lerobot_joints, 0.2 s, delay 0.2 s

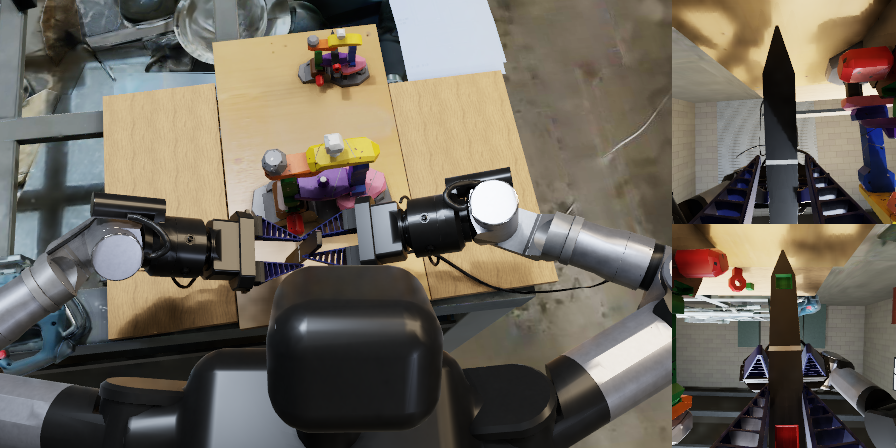R joints -63 -78 65 -124 -160 30 -1, 273 25 155, -5 94 -34, -100 -7 -3, 27. L joints -22 79 -21 -133 122 41 -33, 273 46 124, 7 -87 -50, 100 6 4, 41. Camera -9 -1 1063, 33 -2 -94, -2 -100 1
{"right_j1.pos": -62.8, "right_j2.pos": -78.4, "right_j3.pos": 65.2, "right_j4.pos": -124.1, "right_j5.pos": -159.5, "right_j6.pos": 29.5, "right_j7.pos": -0.6, "right_grip.pos": 26, "left_j1.pos": -22.4, "left_j2.pos": 79.5, "left_j3.pos": -21.0, "left_j4.pos": -132.6, "left_j5.pos": 121.8, "left_j6.pos": 41.5, "left_j7.pos": -33.3, "left_grip.pos": 39}

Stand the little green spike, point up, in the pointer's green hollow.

{"right_j1.pos": -62.6, "right_j2.pos": -79.6, "right_j3.pos": 63.1, "right_j4.pos": -124.2, "right_j5.pos": -158.9, "right_j6.pos": 33.7, "right_j7.pos": -5.3, "right_grip.pos": 17, "left_j1.pos": -15.5, "left_j2.pos": 83.0, "left_j3.pos": -10.3, "left_j4.pos": -130.3, "left_j5.pos": 127.7, "left_j6.pos": 48.5, "left_j7.pos": -19.2, "left_grip.pos": 32}
